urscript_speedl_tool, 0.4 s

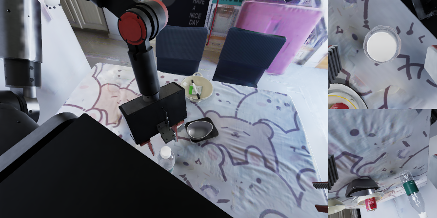R 446 502 55, -60 79 14, -56 -29 -78, 70. L 0 405 173, 16 96 -25, -85 0 -53, 66. Base. Head 34 54. Camera 665, 0 81 58, 100 0 0

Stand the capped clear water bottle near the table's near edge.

speedl(in_tool([0.000, 0.000, 0.000, 0.00, 0.00, 0.00]), a=5) # right
rq_move(1) # right
speedl(in_tool([0.041, -0.006, -0.126, 0.03, 0.01, 0.00]), a=5) # left
rq_move(0) # left
set_base([0.000, 0.000, 0.000])
set_head([0.00, 0.00])
